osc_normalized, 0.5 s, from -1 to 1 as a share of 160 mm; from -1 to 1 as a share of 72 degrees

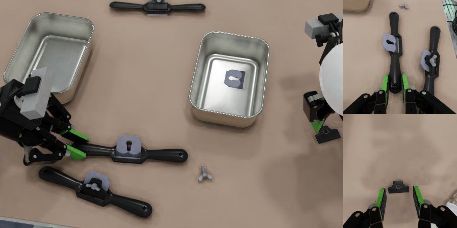R 441 -295 38, 1 0 -100, 39 -92 0, 52. L 352 145 17, 2 -70 -71, -100 -3 0, 26. Camera -35 -59 752, 54 5 -84, 10 -99 0

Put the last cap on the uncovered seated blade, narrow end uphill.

[-0.001, 0.004, -0.027, 0.000, 0.000, 0.000, -0.14, 0.000, 0.000, 0.000, 0.000, 0.000, 0.000, 0.83]
